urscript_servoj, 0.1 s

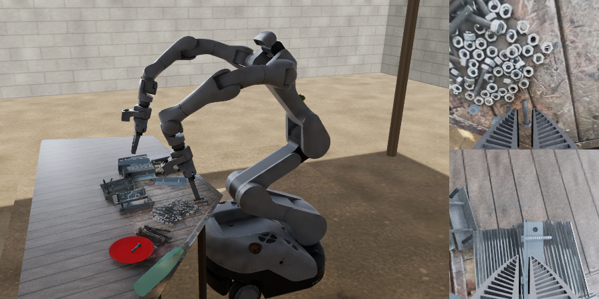R joints 60 -37 -136 -80 156 -36 -38, 622 -236 121, 26 -2 -96, -6 -100 1, 12. L joints -47 24 136 -68 -173 60 45, 407 178 27, -30 4 -95, -13 -99 0, 20. Base. Camera 841 1793 854, -31 -89 -34, -94 33 0
servoj([1.0532, -0.6379, -2.3680, -1.3951, 2.7227, -0.6197, -0.6586]) # right
rq_move(229) # right
servoj([-0.8154, 0.4104, 2.3801, -1.1933, -3.0178, 1.0444, 0.7817]) # left
rq_move(213) # left
set_base([0.000, 0.000, 0.0000])

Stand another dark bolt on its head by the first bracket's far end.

rq_move(227) # right
servoj([-0.8105, 0.4086, 2.3792, -1.1899, -3.0144, 1.0438, 0.7792]) # left
rq_move(209) # left
set_base([0.000, 0.000, 0.0001])
